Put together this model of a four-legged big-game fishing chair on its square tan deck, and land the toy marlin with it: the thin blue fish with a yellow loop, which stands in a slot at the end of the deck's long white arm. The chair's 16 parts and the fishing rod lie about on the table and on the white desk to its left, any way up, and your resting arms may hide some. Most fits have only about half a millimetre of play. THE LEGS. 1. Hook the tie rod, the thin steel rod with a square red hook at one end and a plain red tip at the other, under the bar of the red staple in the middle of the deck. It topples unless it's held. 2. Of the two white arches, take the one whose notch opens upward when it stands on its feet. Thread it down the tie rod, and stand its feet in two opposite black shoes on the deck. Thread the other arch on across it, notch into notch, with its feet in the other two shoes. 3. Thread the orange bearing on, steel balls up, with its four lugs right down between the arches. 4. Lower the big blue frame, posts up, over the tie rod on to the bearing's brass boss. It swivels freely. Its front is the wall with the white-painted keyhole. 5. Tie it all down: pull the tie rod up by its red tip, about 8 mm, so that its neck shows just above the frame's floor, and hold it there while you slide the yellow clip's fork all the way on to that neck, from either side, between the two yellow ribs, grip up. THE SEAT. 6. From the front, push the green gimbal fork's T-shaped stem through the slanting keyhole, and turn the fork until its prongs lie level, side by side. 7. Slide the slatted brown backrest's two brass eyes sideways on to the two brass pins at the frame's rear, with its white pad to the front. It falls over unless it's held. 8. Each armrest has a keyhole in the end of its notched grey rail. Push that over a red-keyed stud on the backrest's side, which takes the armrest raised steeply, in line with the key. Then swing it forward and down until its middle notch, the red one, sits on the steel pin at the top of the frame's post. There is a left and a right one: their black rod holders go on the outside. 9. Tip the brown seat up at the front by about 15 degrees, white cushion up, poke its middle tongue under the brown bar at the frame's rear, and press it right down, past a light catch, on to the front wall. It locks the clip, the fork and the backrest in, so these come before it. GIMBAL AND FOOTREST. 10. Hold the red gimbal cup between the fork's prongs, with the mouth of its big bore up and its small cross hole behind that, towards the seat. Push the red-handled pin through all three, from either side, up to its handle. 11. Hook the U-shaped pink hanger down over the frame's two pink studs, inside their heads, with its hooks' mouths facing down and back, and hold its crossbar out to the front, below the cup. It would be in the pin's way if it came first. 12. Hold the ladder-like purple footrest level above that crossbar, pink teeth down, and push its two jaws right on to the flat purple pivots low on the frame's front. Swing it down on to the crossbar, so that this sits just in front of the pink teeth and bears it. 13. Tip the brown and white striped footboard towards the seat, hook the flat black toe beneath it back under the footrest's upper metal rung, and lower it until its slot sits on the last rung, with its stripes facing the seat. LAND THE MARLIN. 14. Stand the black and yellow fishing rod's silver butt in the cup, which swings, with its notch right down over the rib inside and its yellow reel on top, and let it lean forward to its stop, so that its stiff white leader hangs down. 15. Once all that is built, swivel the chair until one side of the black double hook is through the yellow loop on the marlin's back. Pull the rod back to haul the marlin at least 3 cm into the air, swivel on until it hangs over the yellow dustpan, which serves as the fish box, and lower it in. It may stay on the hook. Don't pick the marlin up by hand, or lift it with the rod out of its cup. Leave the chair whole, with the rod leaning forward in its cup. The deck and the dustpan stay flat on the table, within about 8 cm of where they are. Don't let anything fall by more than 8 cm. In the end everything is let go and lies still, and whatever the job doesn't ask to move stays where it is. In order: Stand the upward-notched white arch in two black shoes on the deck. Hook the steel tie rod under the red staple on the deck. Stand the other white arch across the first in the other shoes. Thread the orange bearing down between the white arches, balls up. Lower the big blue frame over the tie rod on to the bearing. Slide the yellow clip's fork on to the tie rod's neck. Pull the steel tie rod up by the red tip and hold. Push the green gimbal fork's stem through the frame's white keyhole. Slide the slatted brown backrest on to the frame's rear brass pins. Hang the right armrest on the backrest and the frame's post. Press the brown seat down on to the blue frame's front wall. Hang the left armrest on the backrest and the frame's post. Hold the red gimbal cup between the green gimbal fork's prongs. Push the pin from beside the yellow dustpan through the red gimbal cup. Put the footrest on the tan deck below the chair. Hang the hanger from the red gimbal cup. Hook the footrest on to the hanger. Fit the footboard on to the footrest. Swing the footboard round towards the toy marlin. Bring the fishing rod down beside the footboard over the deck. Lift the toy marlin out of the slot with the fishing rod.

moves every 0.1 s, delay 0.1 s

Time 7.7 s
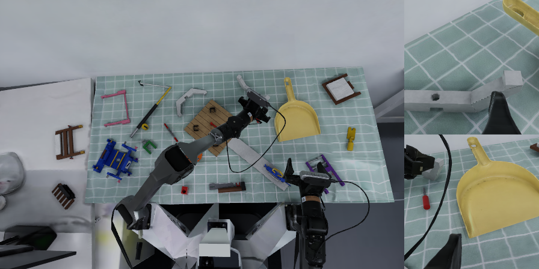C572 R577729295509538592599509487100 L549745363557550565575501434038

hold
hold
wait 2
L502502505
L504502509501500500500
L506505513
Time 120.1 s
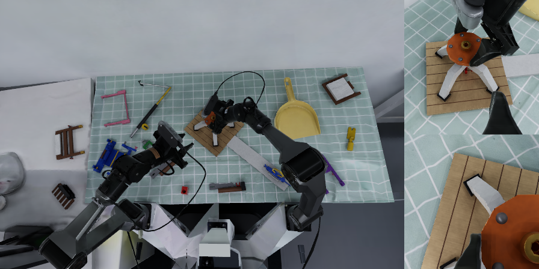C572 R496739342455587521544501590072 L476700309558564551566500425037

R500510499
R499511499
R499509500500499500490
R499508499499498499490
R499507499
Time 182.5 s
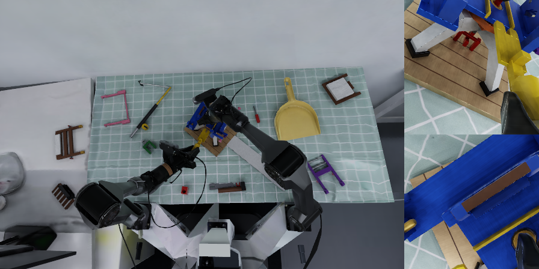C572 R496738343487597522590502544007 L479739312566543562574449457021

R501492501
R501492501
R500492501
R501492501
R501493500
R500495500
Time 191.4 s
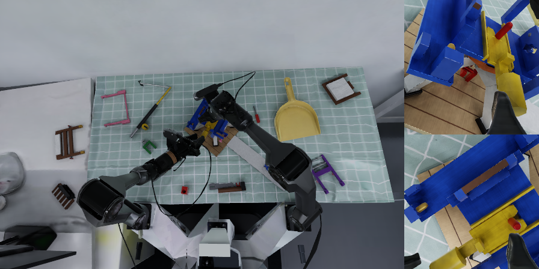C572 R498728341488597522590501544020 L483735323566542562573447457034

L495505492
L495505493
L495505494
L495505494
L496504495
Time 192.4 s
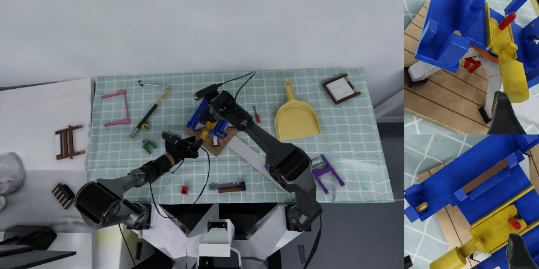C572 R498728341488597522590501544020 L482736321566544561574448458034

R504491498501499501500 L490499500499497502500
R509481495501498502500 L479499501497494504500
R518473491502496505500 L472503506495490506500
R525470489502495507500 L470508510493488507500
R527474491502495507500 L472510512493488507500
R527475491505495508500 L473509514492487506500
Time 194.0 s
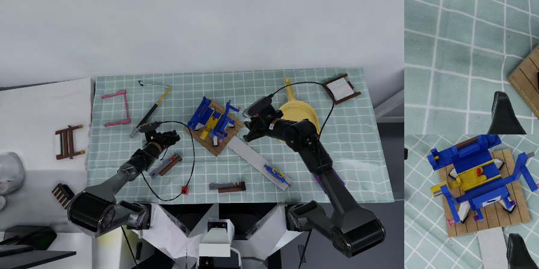C572 R527699322456578544578509562020 L452745331523575562592463510034

R522497486513501505500 L480509506488489502500
R519499489512502503500 L479509504487488501500
R518501490512502502500 L477509503485488501500
R513502494509503502500 L474508502482486501500
R507502499505502501500 L473508500480486501500
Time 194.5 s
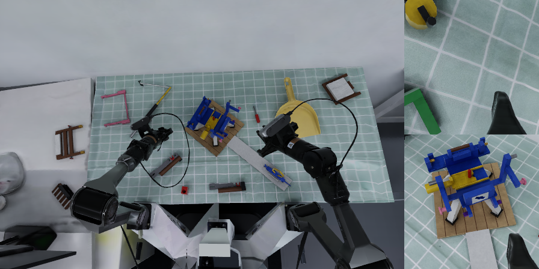C572 R536697314452566558578501563020 L440749332509587548588471537034

R503502503 L474506498479487500500
R503503504 L475504496478487499500
R502503504 L477502494478488497500
R502503504 L478500493477489496500
R502502503 L480498491477490495500
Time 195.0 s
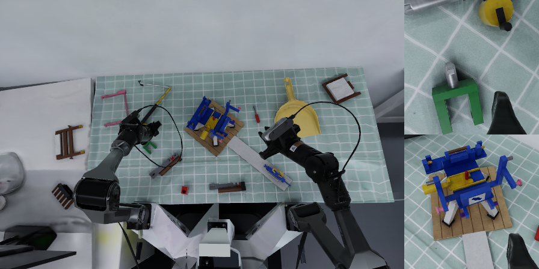C572 R536697314452565560578500562020 L430750331502597524580484558034

R501502502 L481497490477490493500
R500502501 L483498490478491492500
L485499490480493492500
L491500492485496493500
L496504495491498495500
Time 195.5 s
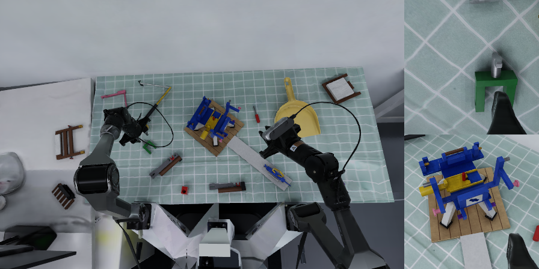C572 R537697315453564561579500562020 L421749327509599495570498571034

L500508498494499496500
L501509499496499496500
L500509500497499497500
L500509500497499497500
L500509500497499497500
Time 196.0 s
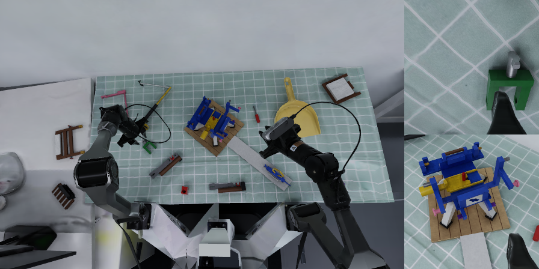C572 R537697315453564561579500562020 L420751326512599490569500573034

L501508500497500497500
L502505501
L503503502
L503502502
L502501502
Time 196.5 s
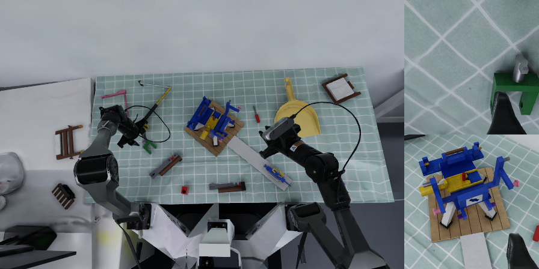C572 R537697315453564561579500562020 L419754325513598487568501573034

L502501502
hold
hold
hold
hold
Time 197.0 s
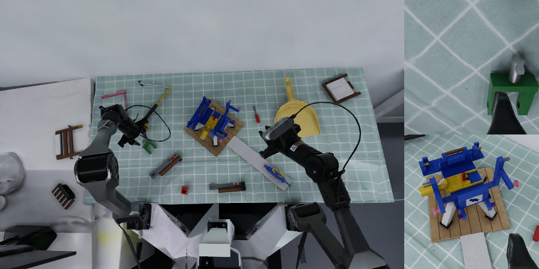C572 R537697315453564561579500562020 L420754326514598487568500573034

hold
L497508503
L494514506
L493516507501499501500
L495516507
L497514506
L499513503
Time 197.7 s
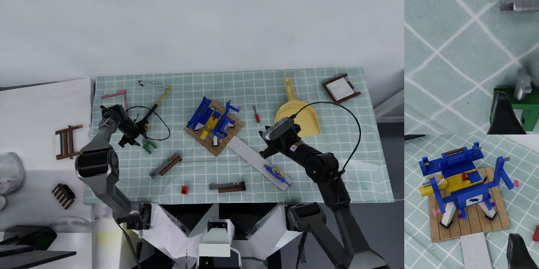C572 R537697315453564561579500562020 L418759327514598486568501573034

L500512501
L500512499
L501512498
L501513498
L501511498
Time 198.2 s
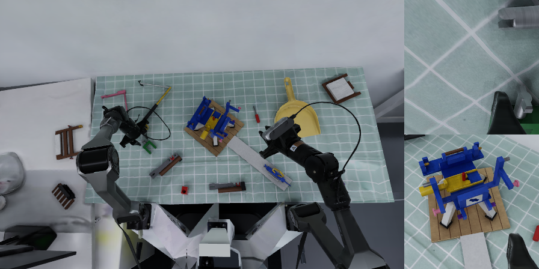C572 R537697315453564561579500562020 L418763328514598486568501574034

L501507498500500500466
L500504498500500500466
L500503498500500500480
L500503498500500500492
L501503498500500500492
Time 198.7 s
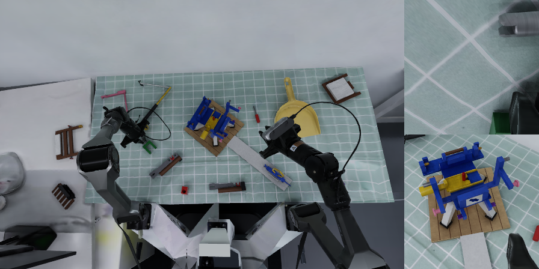C572 R537697315453564561579500562020 L418764328514598487568500574009

L501503498500500500492
L501503497
L500503497
L500502497
L500502498
L500502498
L500502498
L500502498
L500502498
L500502498
L500502498
L500502498
L500502498
L500502498
R498503499499498497500 L501492500
R496507499498497494500 L502481501500499500492
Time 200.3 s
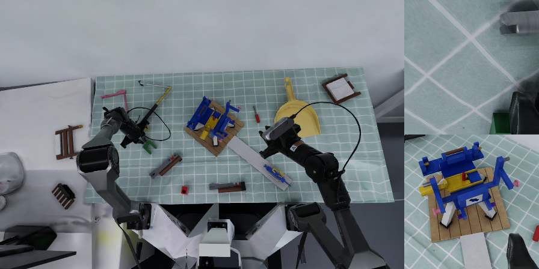C572 R537697315453564560579500562020 L418764328514598487568500574009

R494508498499495491500 L510470506503499498492
R493508499500494489500 L517459511506498497492
R493506500500495490500 L520458514508498496492
R491504502502495489500 L526458516510498495492
R490503503503495488500 L529458516511498493492
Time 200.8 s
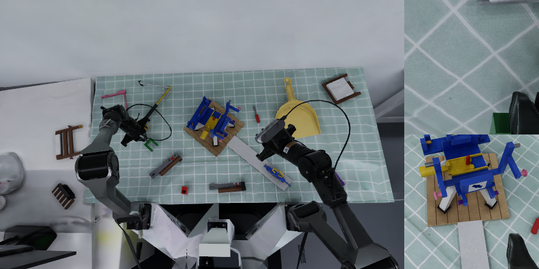C572 R534702313458571556573490567020 L423754329518598493566493575009

R489503504504494487500 L532458516511498493492
R487500507506494488500 L534458515511498492492
R485497508508494488500 L536458513512498491492
R484495508509494489500 L536458512512498491492
R481493508510493490500 L536458510512499490492
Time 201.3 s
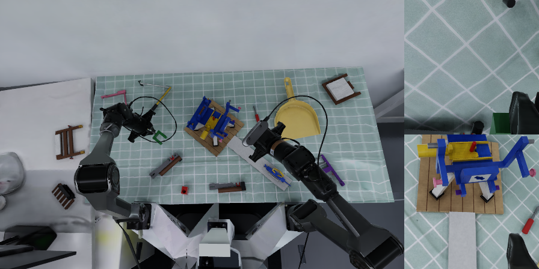C572 R529705315467576556563473573020 L436742333528596506562477575009

R478489508512493492500 L537459508511499490492
R476488509513493493500 L536459507511498490492
R473485508513493494500 L537459506511498489492
R471483507514492495500 L537458505512498488492
R470483505514492496500 L536459503511498488492
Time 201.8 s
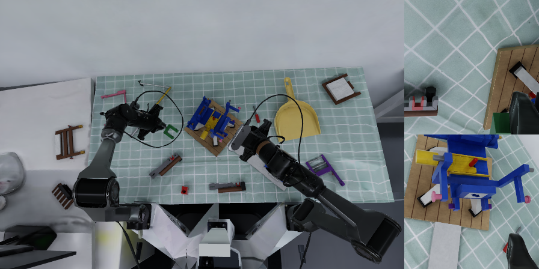C572 R520702317470570564551455573020 L450729335541590518556460573009

R468482503514492498500 L535458500511498488492
R465481501514492499500 L535458498511498487492
R464480500514492500500 L534458497510498487492
R464480499514491500500 L533458496510498487492
R466482498512492501500 L530460495509499488492
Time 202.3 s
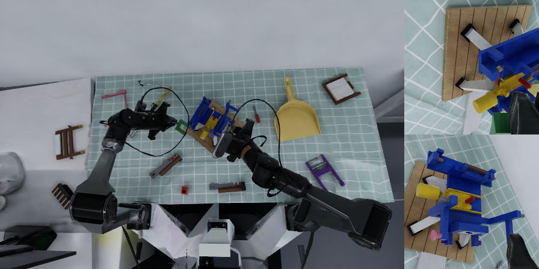C572 R507697318464559572540440569020 L462717333553579529546444569009

R469483497511492502500 L526463495508499489492
R474485497509494502500 L522467496507499490492
R481488498506496502500 L516474497505499493492
R484491500505497502500 L513477497505500494492
R485493501504497502500 L511478497504500494492
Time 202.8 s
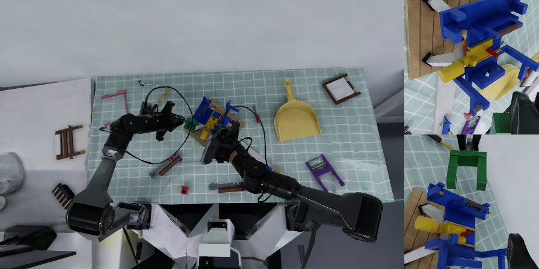C572 R498693317458552575534433566020 L469710332561572534538436567009

R486493501504497502500 L511478496504500494492
R487493501503497501500 L510478496505500495492
R488493501503497501500 L509479497505500495492
R488494500503498501500 L509480497504500495492
R488494500503498502500 L509480497504500495492
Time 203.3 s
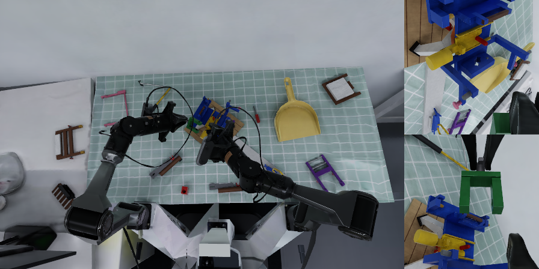C572 R493693317455549575532431564020 L472706331564568536534433566009

R490494500503498502500 L508482497504501496492
R493494501502499502500 L506483498504501497492
R496494501 L505486499503501498492
R497495501 L504486499503501499492
R497494500 L504486499503501499492
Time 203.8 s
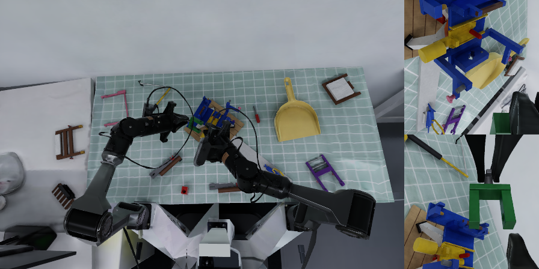C572 R491693317453547575532430564020 L473705330566566537532432566009

R497494500 L504487499503501499492
R498496500 L503488500504501499492
R500498501 L502490501503500499492
L501494501
L500496501
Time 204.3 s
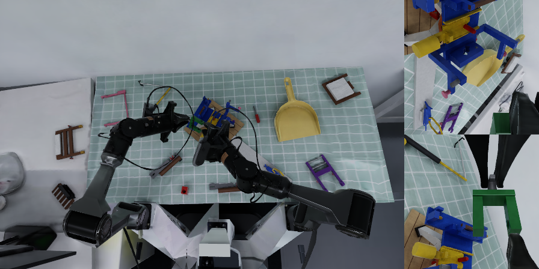C572 R490691317452546575532430563020 L474702330567564538532430564009

hold
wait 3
R499502503
R497503505
R495504506
R495504507
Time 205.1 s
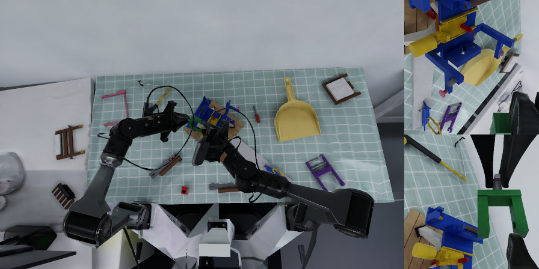C572 R490692318453546575532429563020 L474701330567564538532429563009

R495503508500499502500
R495503508
R496502505
R498501503
hold
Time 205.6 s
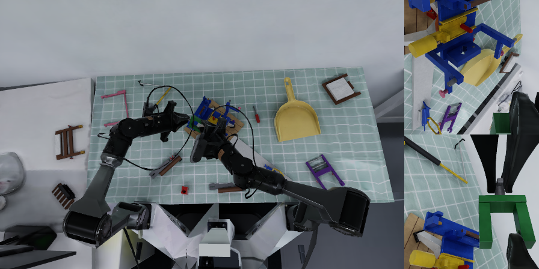C572 R488694320452546575532430564020 L474701330567564538531429563009

hold
hold
hold
hold
hold
hold
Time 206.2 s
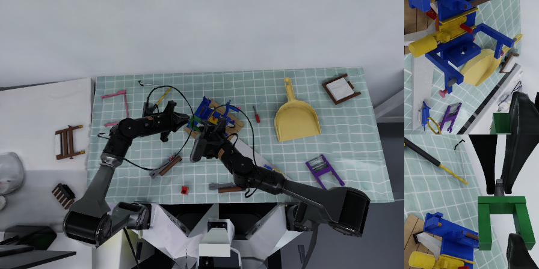C572 R488693320452545575532430564020 L474701330567564538531429563009

hold
R498502504
R496504507
R495505508
R496503505
R497502505
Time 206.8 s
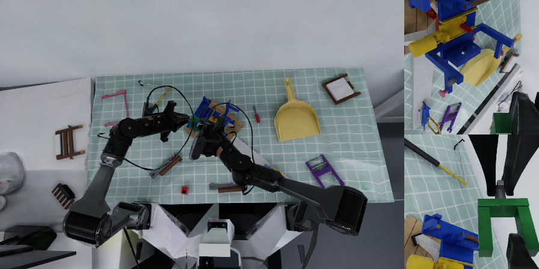C572 R487695322452546575532430564020 L474701330567564538531429563009

R497502505
R496503507
R496504507
R497502505
R498501502500500500480
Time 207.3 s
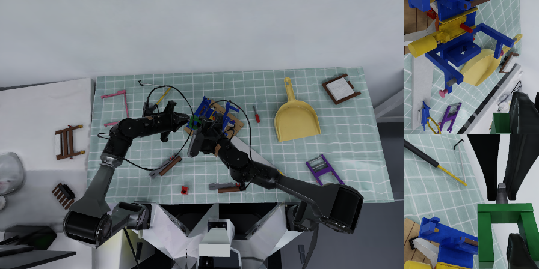C572 R486696325452546575532430564020 L474701330567564538531429563009

R499500500500500500480
R500499500500500500491
R500499500500500500492
R500499500500500500492
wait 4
L500501500500501501514
L500501500500501501514
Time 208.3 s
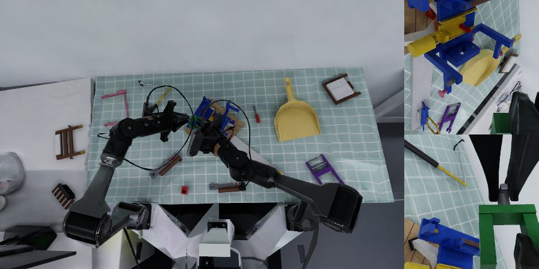C572 R485696325451546575532430564010 L474701330567564539531429563011

L500501500500501500511
hold
hold
hold
L497497497
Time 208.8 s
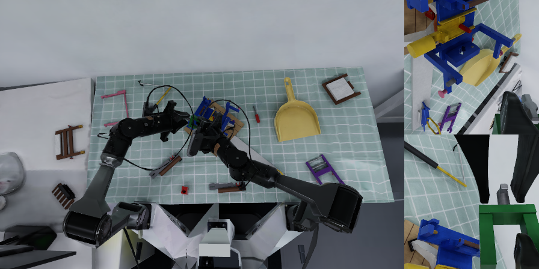C572 R485696325451545575532430564010 L474701330567564539532429563021

L492493495499499500500
L489488493
L487484491
L485484491
L485485490
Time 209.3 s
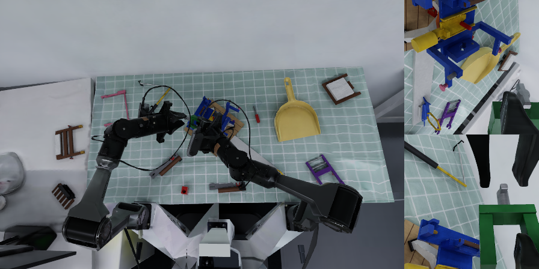C572 R485696325451545575532430564010 L471697328567564538531429564021

L482487488503501503500
L480488485506501505500
L479491482511503510500
L479495479514504514500
L480502477515505517500
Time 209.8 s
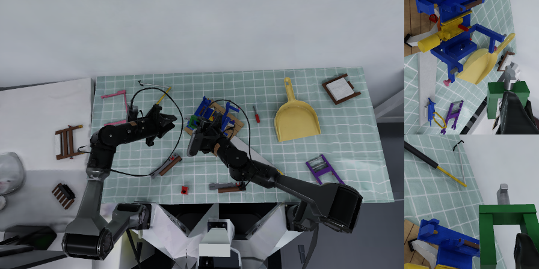C572 R485696325451545575532430564010 L464691323564563543535426557021

L481505478515506518500
L483506480516506518500
L484506482517506517500
R514495503499503502492 L486506483518507517500
R528490505497506505492 L488506484518508516500
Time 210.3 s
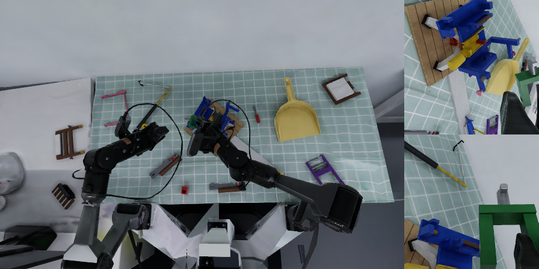C572 R485696325451546575532430564010 L457692314554566552556426536021

R527489505497506505492 L492505490513505512500
R531486504497506506492 L494504492511505510500
R535486502497506507492 L495504492510505510500
R542486502496508508492 L494504490511506510500
R530488501497505507492 L496504493509504508500
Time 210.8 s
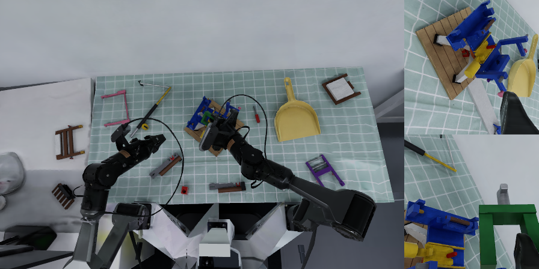C572 R500693327457547577544436563010 L454693308549564559571431516021

R529492498497504508492 L496504494509505508500
R533495496497503509492 L497504493510505508500
R540496495496504510492 L497504491511507510500
R529495496498502508492 L497504494508505507500
R523505497500499507492 L498504494509506508500
